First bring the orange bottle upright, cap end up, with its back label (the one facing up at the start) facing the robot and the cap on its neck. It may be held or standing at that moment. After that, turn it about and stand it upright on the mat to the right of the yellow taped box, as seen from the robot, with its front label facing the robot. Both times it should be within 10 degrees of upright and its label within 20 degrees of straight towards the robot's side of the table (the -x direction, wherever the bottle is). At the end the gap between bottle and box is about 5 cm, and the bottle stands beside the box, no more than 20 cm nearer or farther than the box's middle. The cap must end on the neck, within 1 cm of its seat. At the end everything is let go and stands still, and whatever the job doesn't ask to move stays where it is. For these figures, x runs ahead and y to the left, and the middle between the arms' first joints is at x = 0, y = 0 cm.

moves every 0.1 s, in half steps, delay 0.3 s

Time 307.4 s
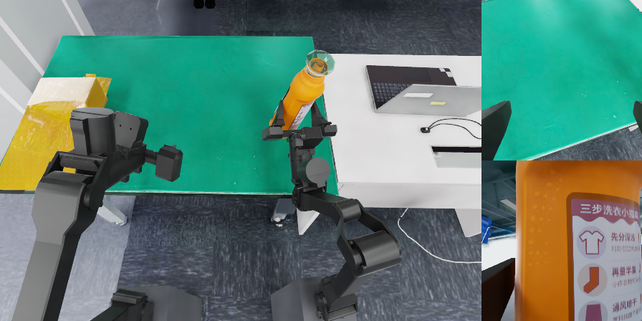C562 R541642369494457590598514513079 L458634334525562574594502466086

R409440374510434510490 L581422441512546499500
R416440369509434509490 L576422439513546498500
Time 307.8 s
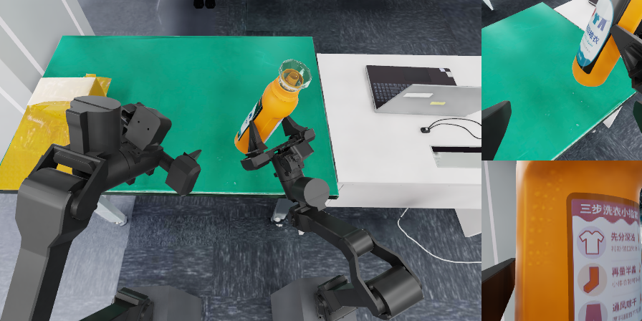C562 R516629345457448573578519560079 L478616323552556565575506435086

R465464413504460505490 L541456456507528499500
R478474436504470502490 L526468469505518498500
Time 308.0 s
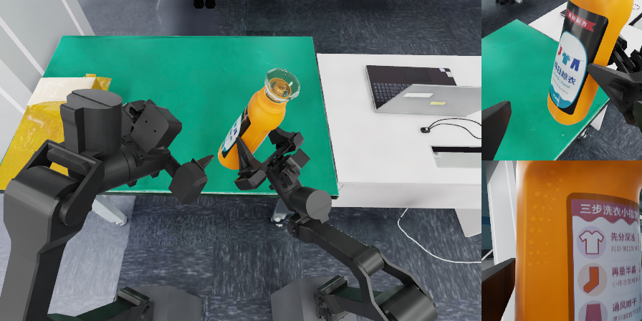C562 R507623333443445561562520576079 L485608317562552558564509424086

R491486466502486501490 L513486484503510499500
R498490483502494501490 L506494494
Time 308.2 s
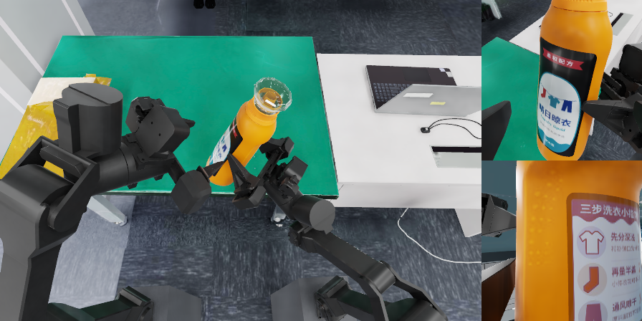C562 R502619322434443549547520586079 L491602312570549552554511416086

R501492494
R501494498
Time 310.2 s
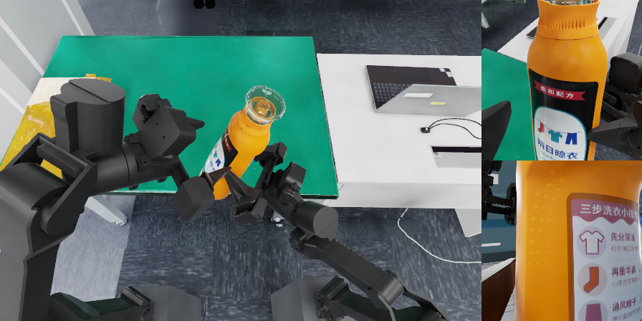C562 R500617316430442542538520591078 L494599309573548548548512413086

R501494498 L533520527
R501494498 L533518522
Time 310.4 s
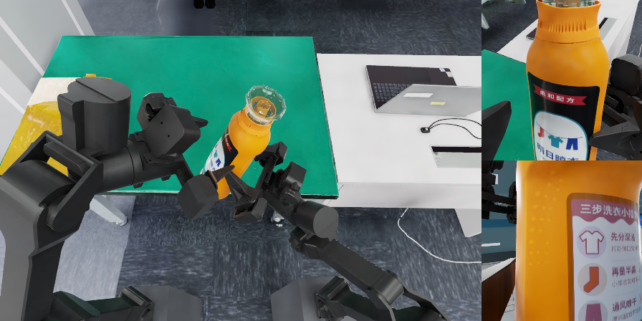C562 R500617316430442542538520591078 L496600310573548548548513413086

R504492497 L532518521
R503494499 L532520521
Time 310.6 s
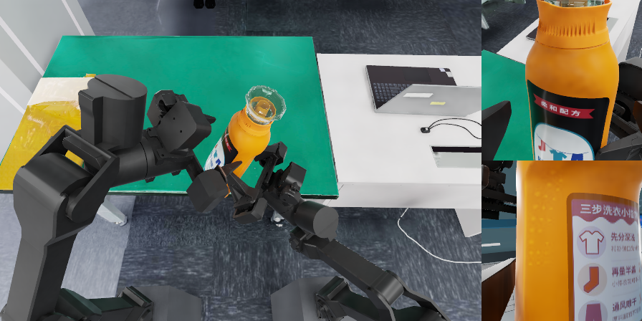C562 R500617316430442542538520591078 L499602313573548548548513414086

R501494498 L530520521
R500492496 L523516517
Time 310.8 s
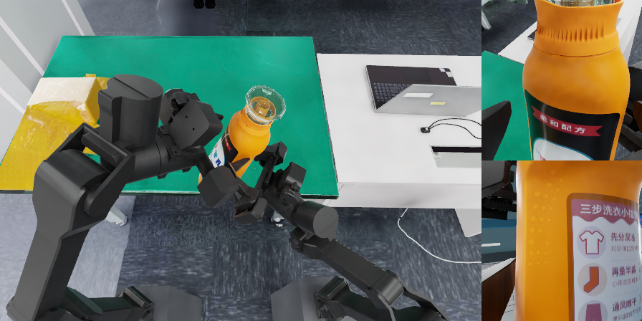C562 R500617316430442542538520591078 L502604315573548549549514414086

R501492498 L517512511
R501494498 L509508505
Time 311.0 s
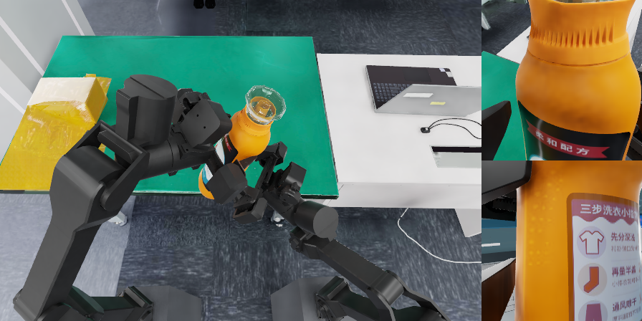C562 R500617316430442542538520591078 L504605317573548549549514414086

R503494499 L504504500
R502494496 L502500501500500500460
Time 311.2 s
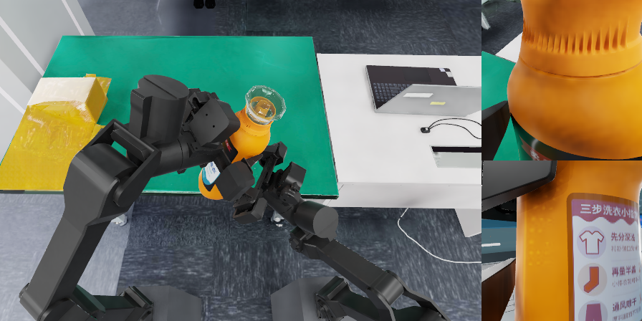C562 R500617316430442542538520591078 L507607319573548549549514414086

R502494496 L500500500500500500460
R501494498 L500502500500500500460
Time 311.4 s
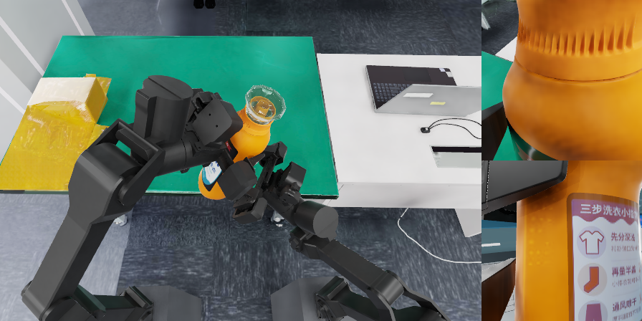C562 R500617316430442542538520591078 L508608319573549549549514414086

R503494499 L502502501500500500460
R501494498 L502502501497500501460
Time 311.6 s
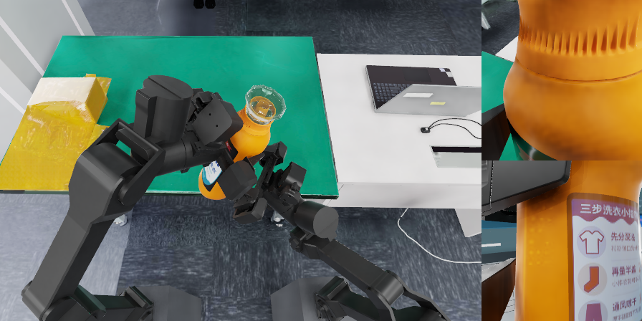C562 R500617316430442542537520591078 L508608319573548549549514414079

R501492498
R502492496
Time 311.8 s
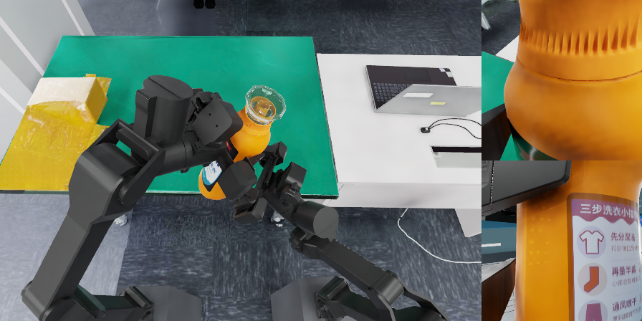C562 R500617316430442542537520591078 L508608319573548549549514414078

R502494496
R501496498
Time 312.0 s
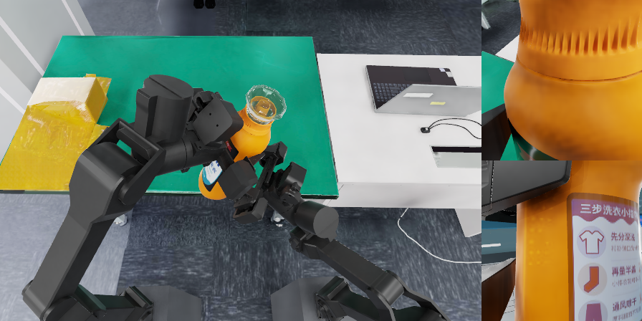C562 R500617316430442542537520591078 L508608320572549549549514414078

R501494498
R501494498
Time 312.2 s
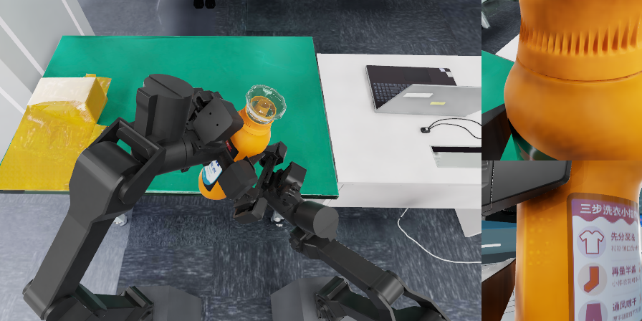C562 R500617316430442542537520591078 L508608320572549549549514414078

R502494496
R502494496
R501494498
R501494498
R503494499
R503494499
R501494498
R501494498
R502494496
R503498499502500501514
R502502501500500500508
R500502500500500500508
R500498496
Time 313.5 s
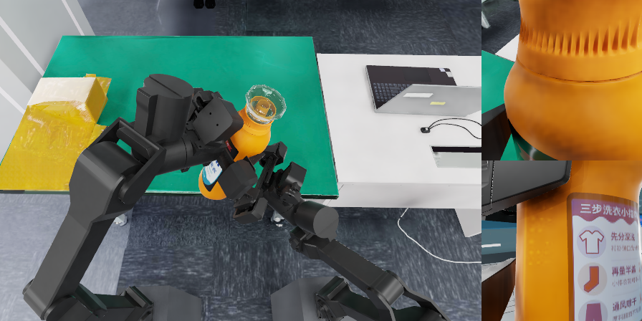C562 R500617316430442542537520591078 L508608320572549549549514414078

R505506496
R511508492
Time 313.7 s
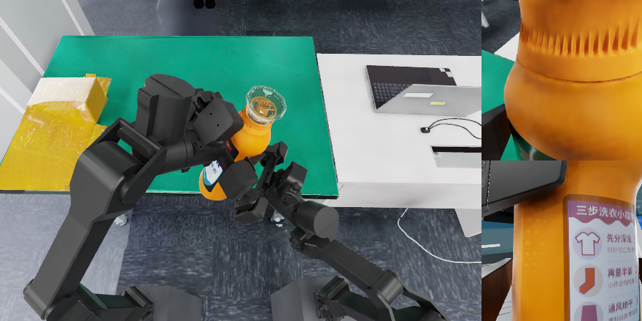C562 R500617316430442542538520590085 L508608319572550548549513414078

R521518486 L499498502
R529526484
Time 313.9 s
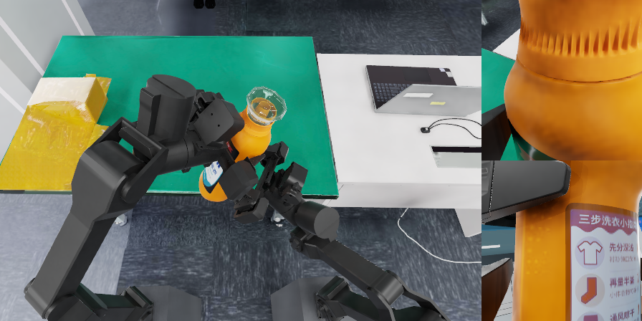C562 R501617316431441542538520590086 L508609319572550548549512413078

R541536488496504498500 L496500520504494497490
R548540494496508500500 L490502540506488497490
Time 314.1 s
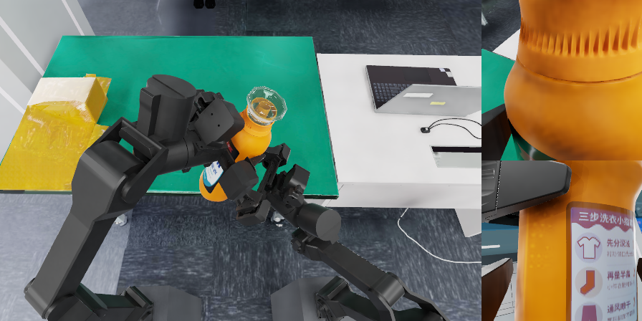C562 R502618315431441542538519590086 L508609319572550548549512414078

R561532517495518502500 L478520579506476494490
R573518532494528506500 L469534608506468494490
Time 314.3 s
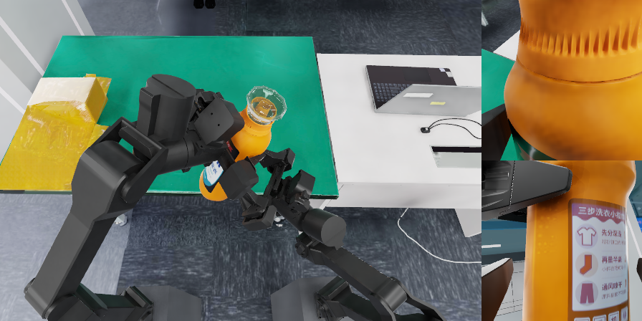C562 R506621313431441542538519590086 L508609320572549548549513414078

R584504547495536509500 L453548634506460494490
R589498554494542511500 L441552641506456494490
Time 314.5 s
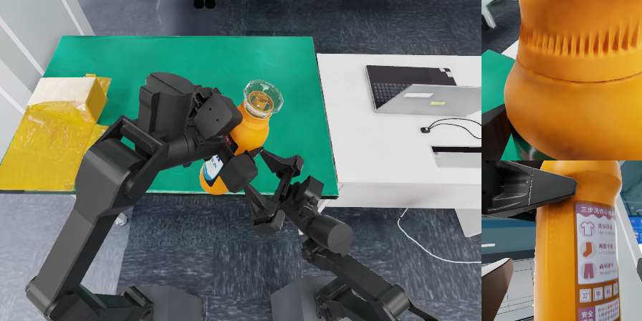C562 R511625313432442546542521588086 L507609325570547553554514417078

R582496546497538510500 L430552639506456492490
R570496535498532508500 L424550634506456492490
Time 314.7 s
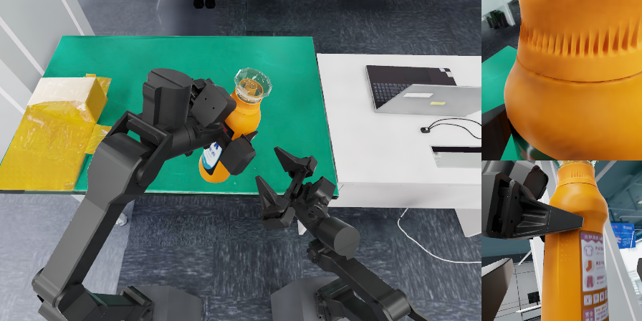C562 R519626317439441553551523583086 L503614337564545562564514424078

R545496522499520506500 L414550631508458493490
R526498511498510504500 L406546624508458493490
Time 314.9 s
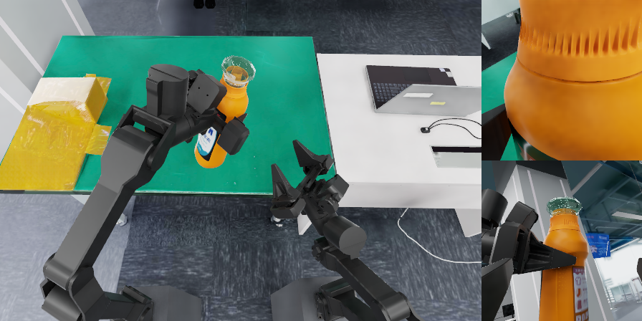C562 R526626321447440560559526577086 L499618348557543570572515432078

R509500505 L397548620508458493490
L394546613508460493490
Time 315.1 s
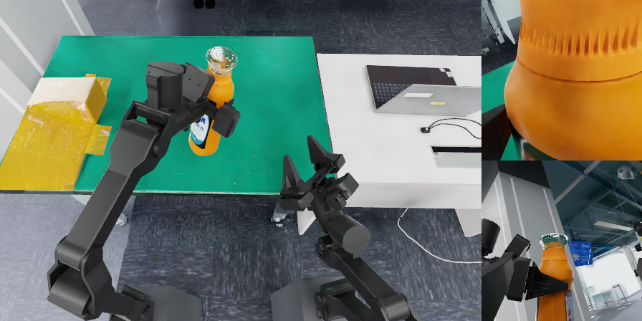C562 R533625324456439566566528569086 L491624362547541579582514444078

L384542606509460491490
L380542601508460493490
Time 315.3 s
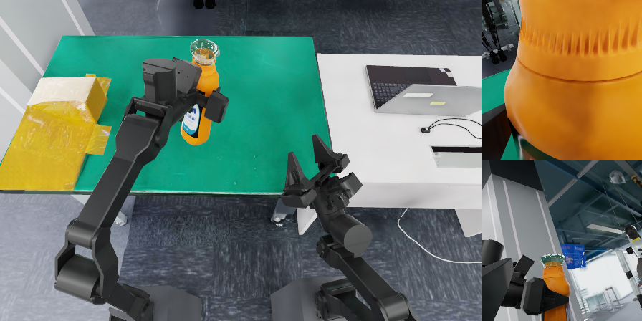C562 R536625326460439569569529566086 L479631377532537587591514461078

L375538594511462492490
L370534587513462493490
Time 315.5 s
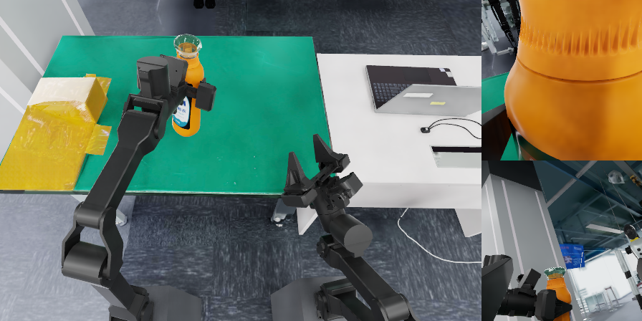C562 R536625326460439569569529566086 L468637389520534592596512474078

L364538581512462495490
L358536574512462495490
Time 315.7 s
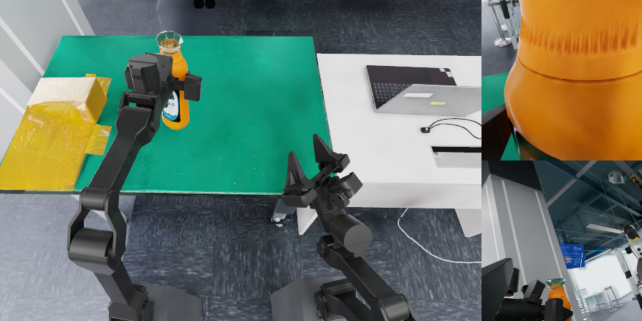C562 R536625326460439569569529566086 L456642399508531595599511488078

L358536567512464495490
L354538560513466493490
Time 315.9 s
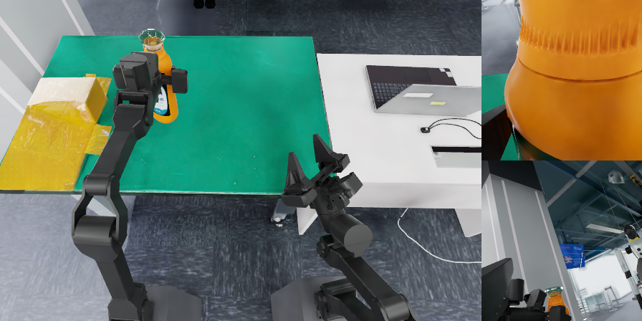C562 R536625326460439569569529566086 L446645406499529596600509498078

L355540551513466493490
L358542544512468495490
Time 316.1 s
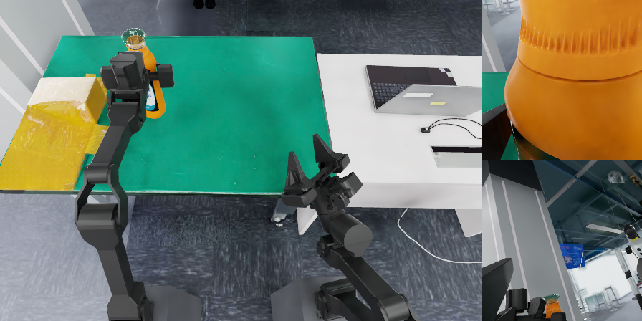C562 R536625326460439569569529566086 L428652415484525595599508515078

L385542532511474497490
L409542522508480498490
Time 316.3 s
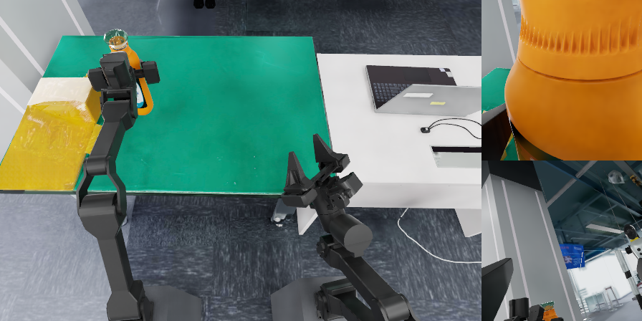C562 R536625326460439569569529566086 L417655420475523594597505524078

L449534511505488498490
L475528505504494500490
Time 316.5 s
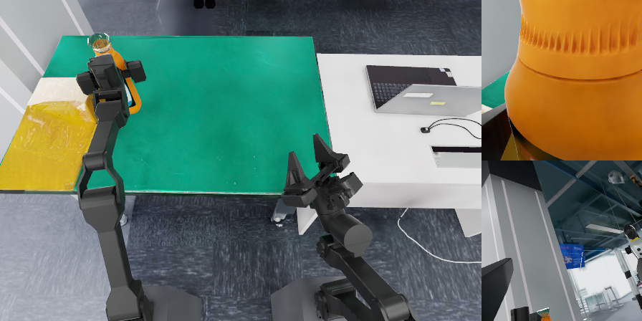C562 R536625326460439569569529566086 L399663425462520591593502538078

L492520502
L499514502
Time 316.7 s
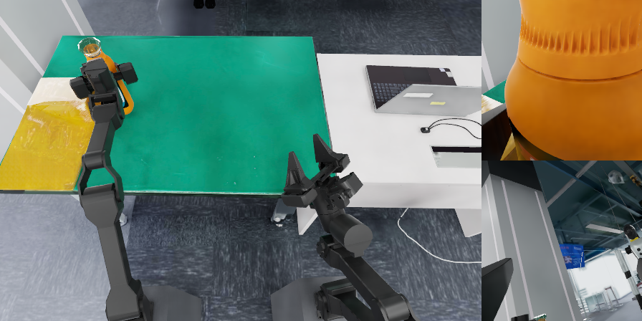C562 R536625326460439569569529566086 L391668427457518588590501544078

L502514501
L502516501498500499490
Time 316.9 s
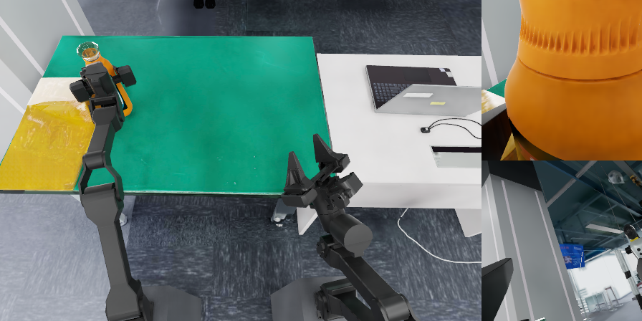C562 R536625326460439569569529566086 L390671427456517588589501545078

L500510500
L502512501
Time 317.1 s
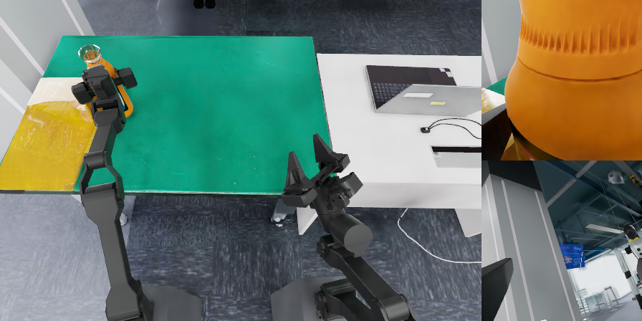C562 R536625326460439569569529566086 L389674427456517588589501545078

L503508499
L500508500
